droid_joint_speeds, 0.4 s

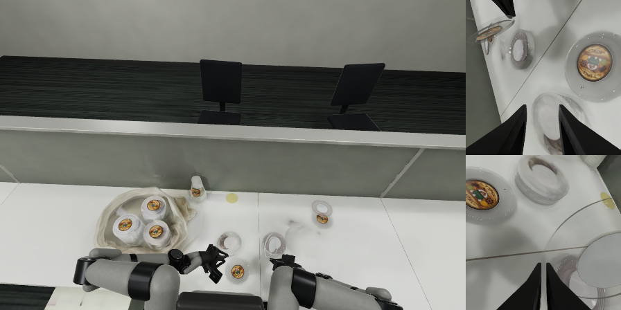R joints -13 92 -61 -117 -3 -30 4, 292 -198 98, 48 72 -50, 84 -23 48, 4. L joints -48 66 -93 -123 -37 -4 0, 274 20 137, 27 -77 -57, -50 40 -77, 29. Camera -101 -22 1197, 69 3 -72, 6 -100 2

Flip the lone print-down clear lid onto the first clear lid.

[0.00, -0.31, -0.11, -0.36, -0.30, 0.78, 0.50, 1.00, 0.07, 0.22, 0.30, 0.09, 1.19, -0.53, -0.09, 0.67]
